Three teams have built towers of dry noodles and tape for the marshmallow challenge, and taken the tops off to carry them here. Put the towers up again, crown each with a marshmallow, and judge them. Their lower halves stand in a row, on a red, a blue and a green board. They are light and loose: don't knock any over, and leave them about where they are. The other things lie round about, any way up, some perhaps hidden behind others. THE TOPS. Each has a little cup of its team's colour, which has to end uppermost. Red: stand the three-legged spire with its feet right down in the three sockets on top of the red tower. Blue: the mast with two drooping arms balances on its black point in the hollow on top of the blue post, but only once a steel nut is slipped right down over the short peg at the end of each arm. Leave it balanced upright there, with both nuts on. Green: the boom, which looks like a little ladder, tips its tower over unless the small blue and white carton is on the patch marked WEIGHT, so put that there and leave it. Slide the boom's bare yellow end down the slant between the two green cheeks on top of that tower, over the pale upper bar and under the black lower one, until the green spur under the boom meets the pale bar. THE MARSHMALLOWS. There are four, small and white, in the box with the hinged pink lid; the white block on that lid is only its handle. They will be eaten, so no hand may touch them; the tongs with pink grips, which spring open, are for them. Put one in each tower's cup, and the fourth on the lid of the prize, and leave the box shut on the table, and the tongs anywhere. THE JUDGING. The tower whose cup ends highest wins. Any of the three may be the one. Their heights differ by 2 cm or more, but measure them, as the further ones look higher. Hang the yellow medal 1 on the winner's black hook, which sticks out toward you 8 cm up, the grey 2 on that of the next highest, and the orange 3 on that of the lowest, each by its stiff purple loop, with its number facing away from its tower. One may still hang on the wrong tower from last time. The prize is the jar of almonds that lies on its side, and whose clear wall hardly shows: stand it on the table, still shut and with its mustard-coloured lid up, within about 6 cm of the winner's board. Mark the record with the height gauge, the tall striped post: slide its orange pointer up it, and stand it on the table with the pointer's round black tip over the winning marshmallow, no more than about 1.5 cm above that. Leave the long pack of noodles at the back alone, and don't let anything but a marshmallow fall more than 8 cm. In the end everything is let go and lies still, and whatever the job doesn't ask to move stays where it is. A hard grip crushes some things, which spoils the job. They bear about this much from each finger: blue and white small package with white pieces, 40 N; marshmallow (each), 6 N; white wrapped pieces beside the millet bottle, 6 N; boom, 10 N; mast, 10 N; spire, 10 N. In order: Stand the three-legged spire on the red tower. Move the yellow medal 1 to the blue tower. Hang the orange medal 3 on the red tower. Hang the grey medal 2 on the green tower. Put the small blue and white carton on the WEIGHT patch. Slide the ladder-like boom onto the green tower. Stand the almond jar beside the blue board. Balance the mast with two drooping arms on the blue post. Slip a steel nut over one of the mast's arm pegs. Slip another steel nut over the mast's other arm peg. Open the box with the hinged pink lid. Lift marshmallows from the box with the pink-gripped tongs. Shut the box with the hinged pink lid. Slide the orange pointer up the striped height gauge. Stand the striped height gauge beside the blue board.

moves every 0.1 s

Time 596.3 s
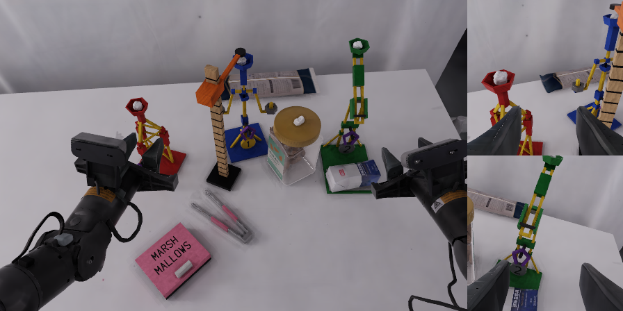C555 R567630339493534594597480514054 L456623340522524594597501477038

R544504470479517498500 L440516468478489505500
R540504466479514501500 L443515464479491504500
R531505459480510506500 L447513459481493504500
R522506454481505509500 L451512457482495504500
